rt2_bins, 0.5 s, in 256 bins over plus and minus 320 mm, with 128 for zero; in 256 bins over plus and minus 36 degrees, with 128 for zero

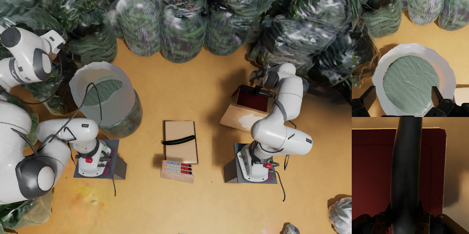R 634 -689 256, 0 -1 -100, 96 -28 0, 39. L 354 532 907, 50 -1 -87, 1 -100 2, 88. Camera -299 -1 1665, 43 0 -90, 3 -100 2

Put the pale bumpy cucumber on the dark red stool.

0 128 128 129 129 128 128 64 128 128 128 128 128 128 0
